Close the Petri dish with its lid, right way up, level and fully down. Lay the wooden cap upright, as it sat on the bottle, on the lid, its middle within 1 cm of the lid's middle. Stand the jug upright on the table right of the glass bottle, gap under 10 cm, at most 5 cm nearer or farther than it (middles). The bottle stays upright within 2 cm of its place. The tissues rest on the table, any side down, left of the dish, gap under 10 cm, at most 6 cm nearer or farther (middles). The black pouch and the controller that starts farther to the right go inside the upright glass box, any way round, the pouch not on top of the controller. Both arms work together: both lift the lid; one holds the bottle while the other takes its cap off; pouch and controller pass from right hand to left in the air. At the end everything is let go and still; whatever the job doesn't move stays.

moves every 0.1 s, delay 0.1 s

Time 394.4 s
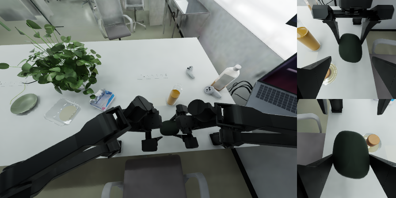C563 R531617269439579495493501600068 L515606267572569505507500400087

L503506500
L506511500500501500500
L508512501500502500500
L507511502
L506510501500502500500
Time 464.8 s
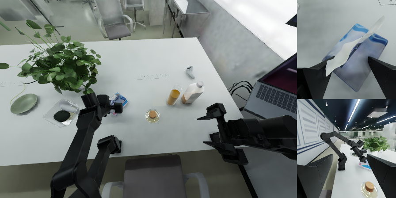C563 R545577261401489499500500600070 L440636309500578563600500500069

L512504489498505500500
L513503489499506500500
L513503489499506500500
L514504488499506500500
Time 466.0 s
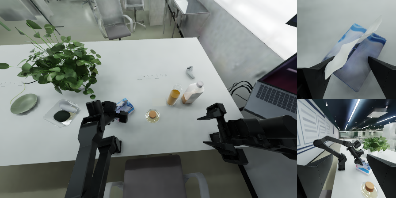C563 R545577261401489499500500600070 L453636298513578561598501479069

L510503487499506500500
L509503488499505500500
L507496491499504500500
L504490493499503500500
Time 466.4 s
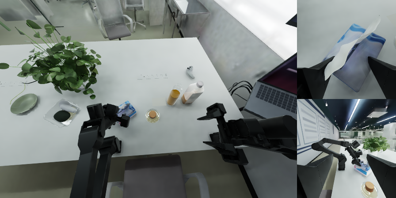C563 R545577261401489499500500600070 L457636293517578560596501471069

L501471497500494500500
L501455499500486499500
L499452500500483499500
L498459500500484500500
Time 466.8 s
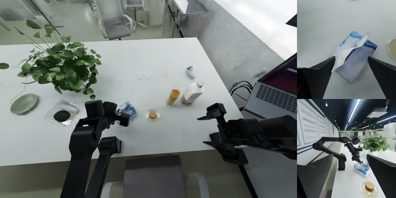C563 R545577261401489499500500600070 L457624292512580559598499481069

L500477500500492500500
L500493500
hold
hold
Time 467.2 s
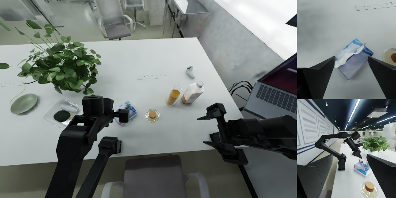C563 R545577261401489499500500600070 L457616292505579561600500492069

hold
hold
hold
hold
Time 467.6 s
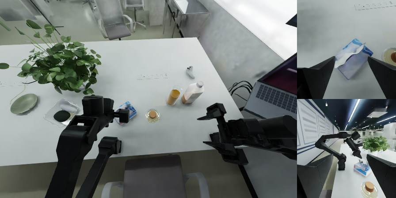C563 R545577261401489499500500600070 L457616292506579561600500491069

hold
hold
hold
hold
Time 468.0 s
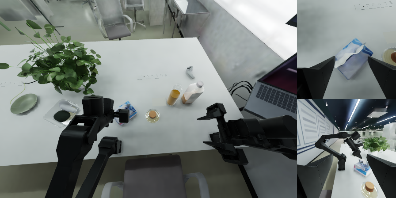C563 R545577261401489499500500600070 L457616292506579561600500491069

hold
hold
hold
hold
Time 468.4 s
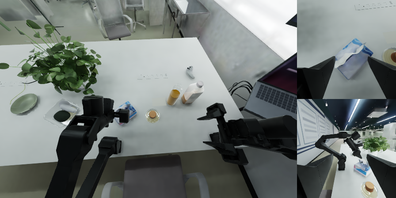C563 R545577261401489499500500600070 L457616292506579561600500491069

done
